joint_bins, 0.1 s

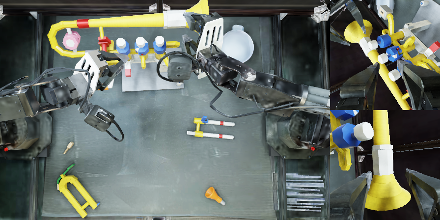R joints -18 -8 19 -59 40 1, 249 -68 295, 72 49 -48, 56 0 83, 52. L joints 12 -21 26 31 35 51, 155 85 310, 44 -69 -57, -31 47 -82, 29. Camera 1 -5 857, 8 -2 -100, 0 -100 2

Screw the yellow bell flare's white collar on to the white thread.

129 128 128 128 129 129 217 128 128 128 128 128 128 118
